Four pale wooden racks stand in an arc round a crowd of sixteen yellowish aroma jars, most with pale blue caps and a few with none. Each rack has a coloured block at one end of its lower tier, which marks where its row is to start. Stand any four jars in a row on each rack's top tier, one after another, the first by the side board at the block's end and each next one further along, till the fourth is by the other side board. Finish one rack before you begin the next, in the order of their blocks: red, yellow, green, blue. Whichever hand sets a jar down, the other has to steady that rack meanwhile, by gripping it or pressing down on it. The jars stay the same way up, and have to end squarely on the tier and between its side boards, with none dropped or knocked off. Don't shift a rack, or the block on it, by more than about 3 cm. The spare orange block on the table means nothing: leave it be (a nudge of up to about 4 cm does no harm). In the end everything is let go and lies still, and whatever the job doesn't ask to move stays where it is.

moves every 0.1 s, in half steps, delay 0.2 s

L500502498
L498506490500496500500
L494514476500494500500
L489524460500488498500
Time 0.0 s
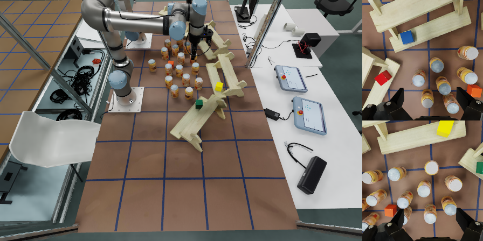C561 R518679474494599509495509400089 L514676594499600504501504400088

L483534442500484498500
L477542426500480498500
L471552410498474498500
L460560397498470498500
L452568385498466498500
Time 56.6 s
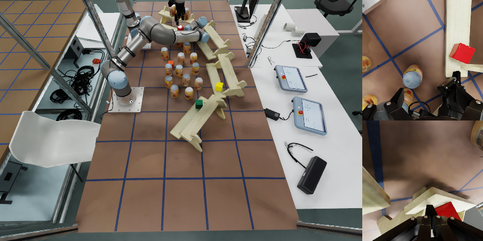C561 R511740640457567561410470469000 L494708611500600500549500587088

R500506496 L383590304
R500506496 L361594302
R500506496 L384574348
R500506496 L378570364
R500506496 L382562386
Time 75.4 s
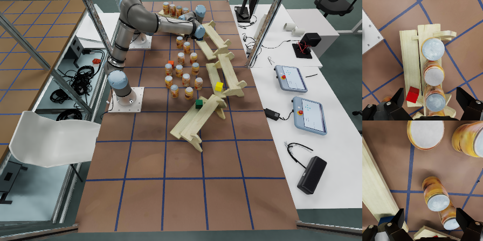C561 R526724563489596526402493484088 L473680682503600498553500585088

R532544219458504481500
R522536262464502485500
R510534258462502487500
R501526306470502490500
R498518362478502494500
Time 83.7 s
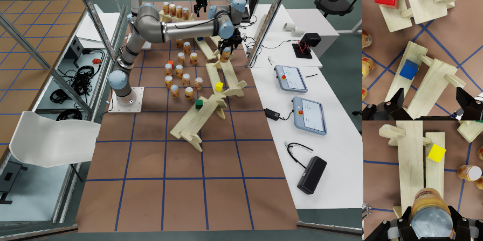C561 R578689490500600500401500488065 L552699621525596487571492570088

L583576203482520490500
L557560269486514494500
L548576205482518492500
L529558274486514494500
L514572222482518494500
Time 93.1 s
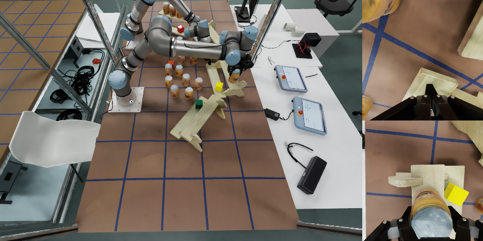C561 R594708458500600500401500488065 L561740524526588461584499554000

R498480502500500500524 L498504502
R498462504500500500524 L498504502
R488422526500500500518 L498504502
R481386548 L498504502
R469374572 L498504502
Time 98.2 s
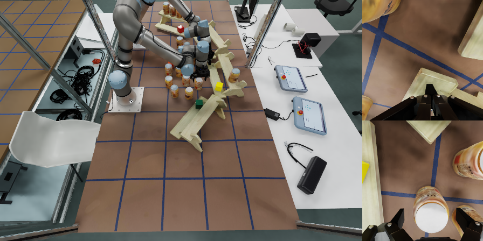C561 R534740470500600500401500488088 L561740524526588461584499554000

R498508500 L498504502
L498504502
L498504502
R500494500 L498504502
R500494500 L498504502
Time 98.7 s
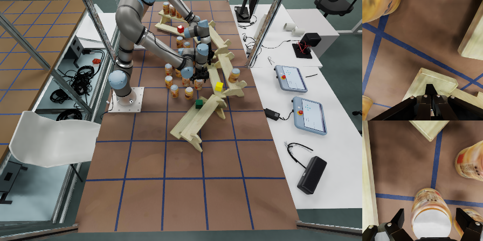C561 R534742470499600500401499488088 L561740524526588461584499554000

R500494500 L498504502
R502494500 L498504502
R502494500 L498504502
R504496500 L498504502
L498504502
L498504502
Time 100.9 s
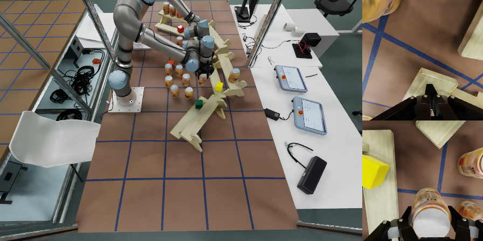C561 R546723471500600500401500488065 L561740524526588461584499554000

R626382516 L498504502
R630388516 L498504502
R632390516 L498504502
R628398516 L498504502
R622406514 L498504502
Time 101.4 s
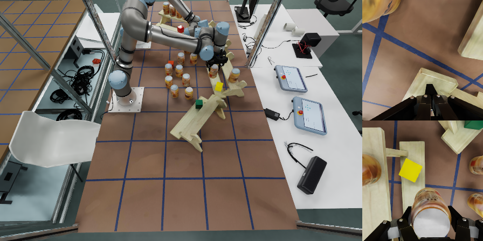C561 R563707473500600500401500488065 L561740524526588461584499554000

R590432511 L498504502
R558454509 L498504502
R532476506 L498504502
R514488504 L498504502
R506494502 L498504502
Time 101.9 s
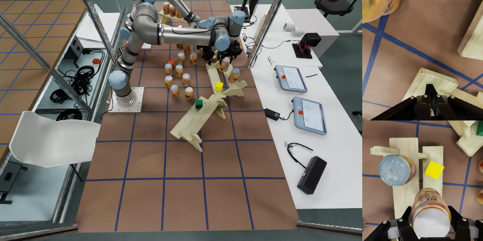C561 R578696475500600500401500488065 L561740524526588461584499554000

L498504502
L498504502
L498504502
L498504502
L498504502
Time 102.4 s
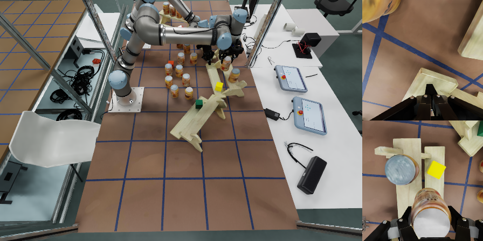C561 R579695475499600500401499488065 L561740524526588461584499554000

R528522504 L498504502
R582566509 L498504502
R606588510 L498504502
R594578509 L498504502
R566558507 L498504502
R538534503 L498504502
R518518502 L498504502
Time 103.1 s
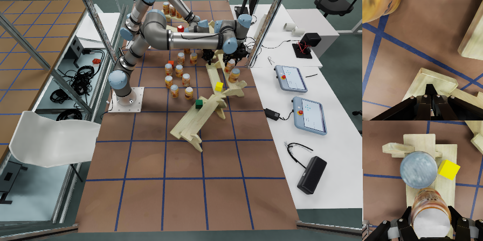C561 R590705476499600500401499488065 L561740524526588461584499554000

R508508500 L498504502
R502504500 L498504502
L498504502
L498504502
R498496500 L498504502
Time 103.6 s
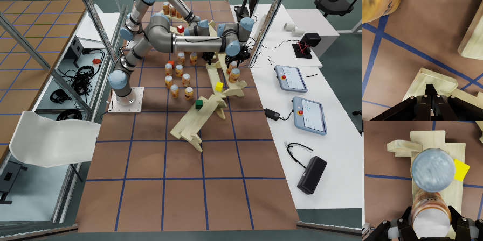C561 R592707476499600500401499488065 L561740524526588461584499554000

R498496500 L498504502
R498496500 L498504502
R498496500 L498504502
R498496500 L498504502
L498504502
L498504502
L498504502
R502502500 L498504502
R500504498 L498504502
R500506498 L498504502
R500508498 L498504502
R500508498 L498504502
R500508498 L498504502
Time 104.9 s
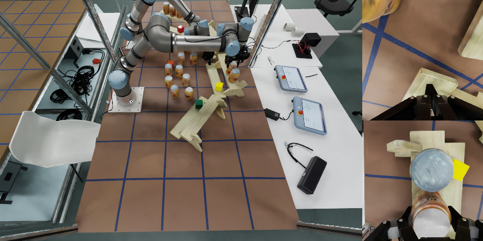C561 R592707476499600500401499488065 L561740524526588461584499554000

R500506498 L498504502
R500506498 L498504502
R500506498 L498504502
R500506498 L498504502
R500506498 L498504502
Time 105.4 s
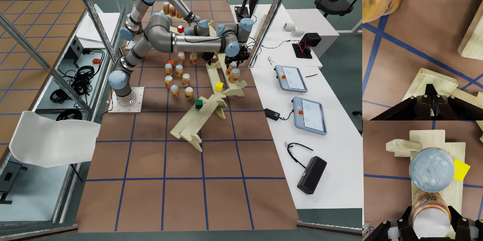C561 R592708476499600500401499488065 L561740524526588461584499554000

R500506498 L498504502
R500506498 L498504502
R500506498 L498504502
R500508498 L498504502
R500508498 L498504502
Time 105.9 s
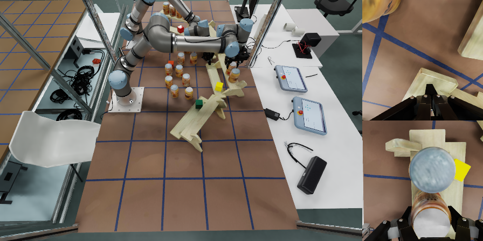C561 R592708476500600500401500488065 L561740524526588461584499554000

R500500500 L498504502
L498504502
L498504502
L498504502
L498504502
L498504502
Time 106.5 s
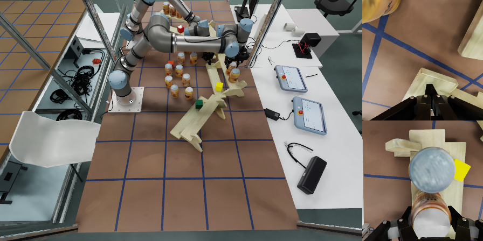C561 R592708476500600500401500488065 L561740524526588461584499554000

R500502500500500500524 L498504502
R500502500500500500524 L498504502
R500482502500500500524 L498504502
R500464504500500500524 L498504502
R498424530500500500518 L498504502
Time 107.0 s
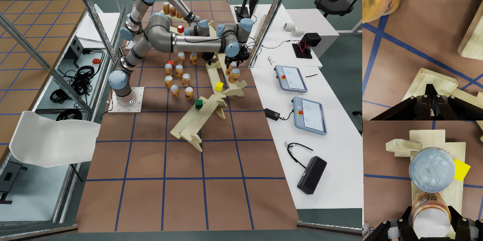C561 R592708476500600500401500488078 L561740524526588461584499554000

R497390554 L498504502
R497380582 L498504502
R496380600 L498504502
R495410582 L498504502
R495440558 L498504502
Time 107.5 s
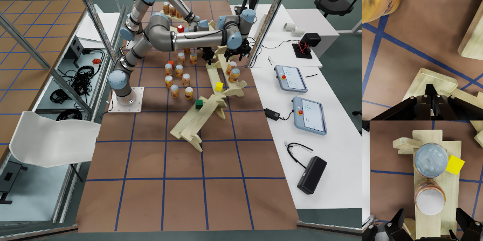C561 R592695483500600500401500488089 L561740524526588461584499554000

R497468534 L498504502
R496484516 L498504502
R498494508 L498504502
L498504502
L498504502
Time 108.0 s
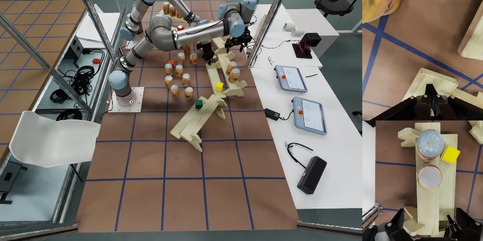C561 R592687491500600500401500488089 L561740524526588461584499554000

L498504502
L498504502
L498504502
L498504502
L498504502
L498504502
R500496498 L498504502
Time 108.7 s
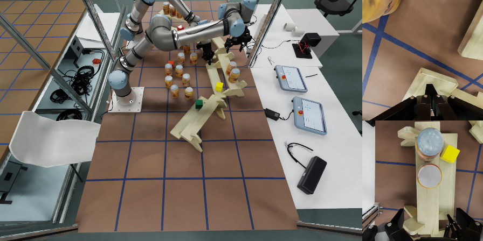C561 R592688491499600500401499488089 L561740524526588461584499554000

R500496500 L498504502
R500494500 L498504502
R500496500 L498504502
L498504502
L498504502
L498504502
L498504502
R498502500 L498504502
R494504500 L498504502
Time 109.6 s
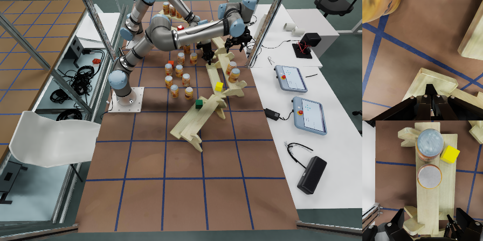C561 R591687491500600500401500488089 L561740524526588461584499554000

R488510498 L498504502
R480518496 L498504502
R470526494 L498504502
R456534491 L498504502
R442544489 L498504502
R428552487 L498504502
R410560485 L498504502
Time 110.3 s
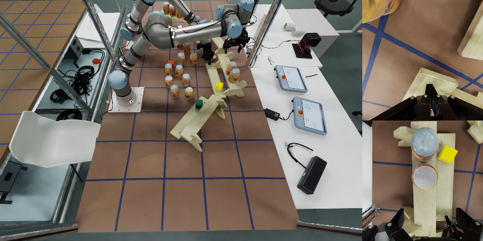C561 R587690490500600500401500488089 L561740524526588461584499554000

R394570484 L498504502
R376578482 L498504502
R360584480 L498504502
R344590480 L498504502
R330594479 L498504502
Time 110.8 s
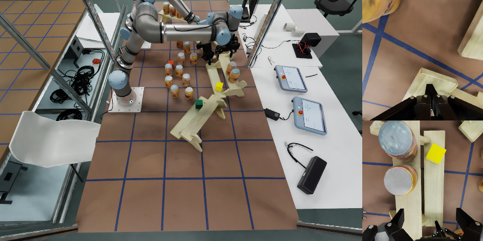C561 R572700487500600500401500488089 L561740524526588461584499554000

R318598479 L498504502
R310600479 L498504502
R306600479 L498504502
R308598479 L498504502
R312592481 L498504502
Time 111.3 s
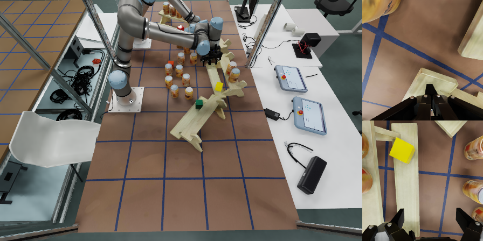C561 R543715484500600500401500488089 L561740524526588461584499554000

R322586483 L498504502
R338578484 L498504502
R358566486 L498504502
R384554490 L498504502
R414540491 L498504502
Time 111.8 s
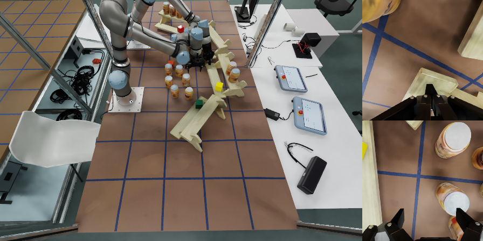C561 R520726482500600500401500488089 L561740524526588461584499554000

R444526495 L498504502
R468516496 L498504502
R484510498 L498504502
R492506500 L498504502
R496504500 L498504502
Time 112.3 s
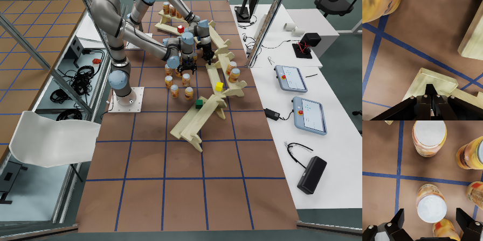C561 R510730481500600500401500488089 L561740524526588461584499554000

L498504502
L498504502
L498504502
L498504502
R504522500 L498504502
R502562500 L498504502
R502584498 L498504502
R498576498 L498504502
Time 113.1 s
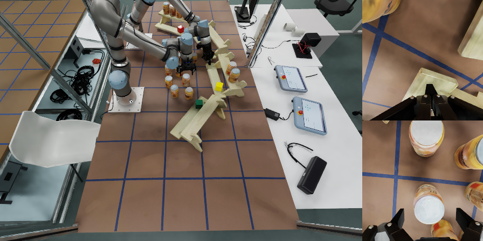C561 R509732481500600500401500488088 L561740524526588461584499554000

R498554498 L498504502
R498532498 L498504502
R498516500 L498504502
R498508500 L498504502
R498504500 L498504502
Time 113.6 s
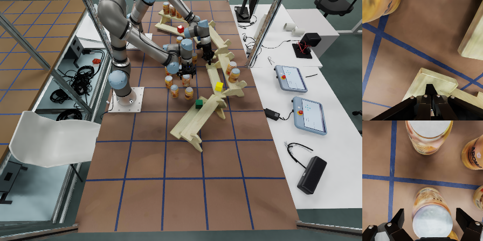C561 R509741480500600500401500488088 L561740524526588461584499554000

L498504502
L498504502
L498504502
L498504502
L498504502
R500498500500500500460 L498504502
R500498500500500500460 L498504502
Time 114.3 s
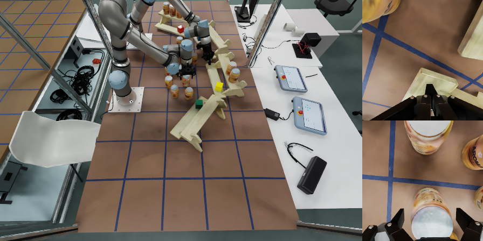C561 R509742480500600500401500488088 L561740524526588461584499554000

R500496500500500500460 L498504502
R500492500 L498504502
R504478502500500500460 L498504502
R510462504500500500460 L498504502
R536424515500500498460 L498504502
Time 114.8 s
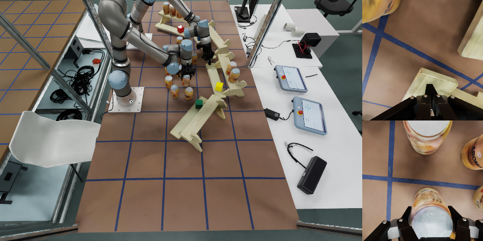C561 R509741480499600500401499488065 L561740524526588461584499554000

R558390527500500498460 L498504502
R587368539 L498504502
R605356548 L498504502
R587386541 L498504502
R595390545 L498504502
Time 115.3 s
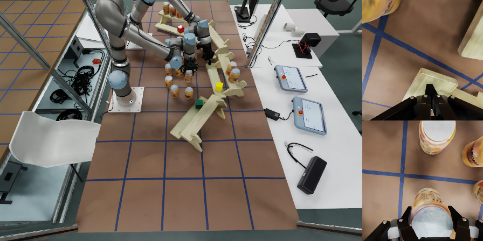C561 R517728484500600500401500488065 L561740524526588461584499554000

R603392548 L498504502
R619386554 L498504502
R631380560 L498504502
R603406548 L498504502
R607406550 L498504502
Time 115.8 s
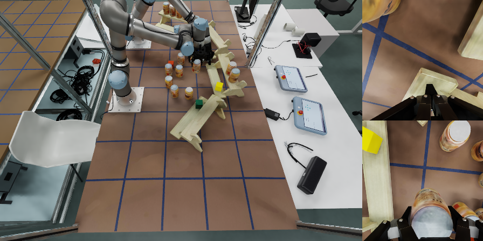C561 R532710491500600500401500488065 L561740524526588461584499554000

R613406554 L498504502
R619402556 L498504502
R623402558 L498504502
R595426545 L498504502
R564450531 L498504502
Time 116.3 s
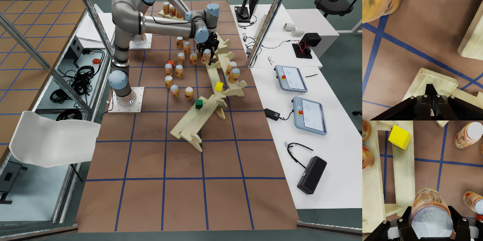C561 R550695499500600500401500488065 L561740524526588461584499554000

R536472517 L498504502
R518488510 L498504502
R510494504 L498504502
R506498502 L498504502
L498504502
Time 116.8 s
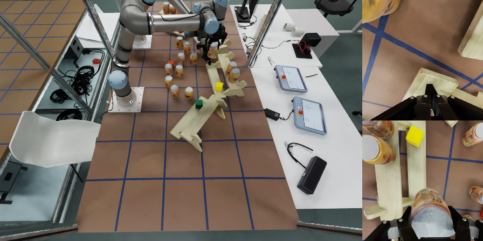C561 R557689503500600500401500488065 L561740524526588461584499554000

L498504502
L498504502
L498504502
R520510496 L498504502
R570530487 L498504502
R634562472 L498504502
R685594455 L498504502
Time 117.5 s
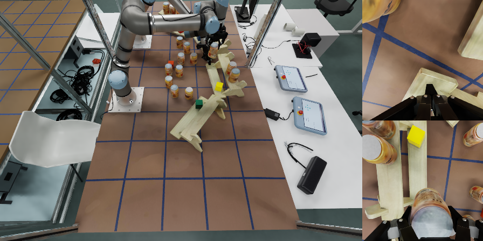C561 R559690503500600500401500488065 L561740524526588461584499554000

R701614445 L498504502
R675608447 L498504502
R623582458 L498504502
R574552473 L498504502
R538528483 L498504502
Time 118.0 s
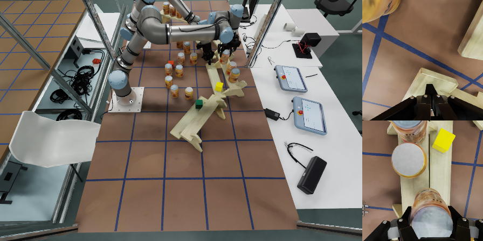C561 R585703497500600500401500488065 L561740524526588461584499554000

R518514492 L498504502
R506506496 L498504502
L498504502
R494496502 L498504502
R494494502 L498504502
